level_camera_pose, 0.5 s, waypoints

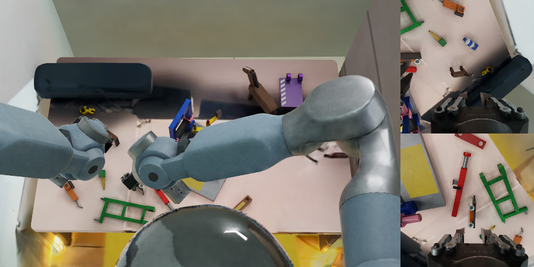R -164 1140 440, -32 91 28, -66 0 -76, 30. L -235 1051 520, -7 82 57, -77 -40 49, 26. Camera 1215, 0 90 43, 100 0 0
R459785360468591528434500424030 L441763380493582557423460549026

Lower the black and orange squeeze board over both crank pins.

R456795363468591527435499424031 L441763380493582557423459550027
